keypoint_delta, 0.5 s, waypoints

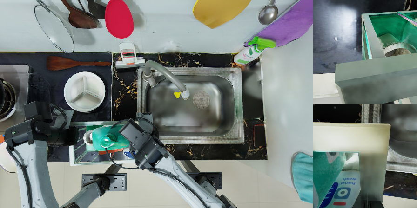R -40 721 -73, -16 98 6, 99 16 6, 2. L -307 708 -75, 11 98 -15, 99 -10 3, 3. Camera 873, 2 100 8, 100 -2 0

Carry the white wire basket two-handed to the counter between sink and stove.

R430512503522504493514500491 L427524520519492487528495489
